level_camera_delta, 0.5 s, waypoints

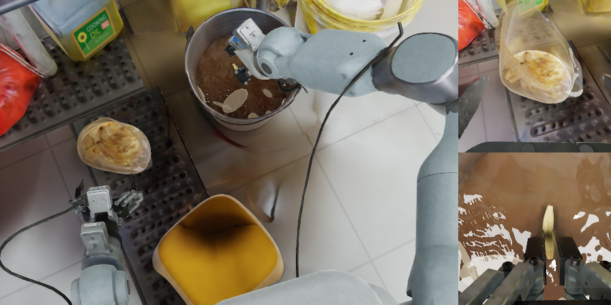R 28 1275 540, -25 93 26, 72 0 70, 9. L -260 1192 264, -12 55 83, 99 1 14, 101. Camera 1437, 0 97 26, 100 0 0

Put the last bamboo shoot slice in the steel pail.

R497569507498502500491
